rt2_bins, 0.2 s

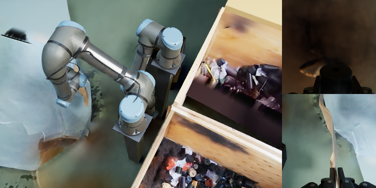R -573 -49 731, -22 40 -89, -94 -34 8, 7. L -156 64 59, 4 20 -98, -42 -89 -20, 48. Camera 238 -588 2197, -20 38 -90, 89 46 0

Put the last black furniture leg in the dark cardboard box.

0 128 128 128 128 128 128 255 119 131 140 133 120 114 162
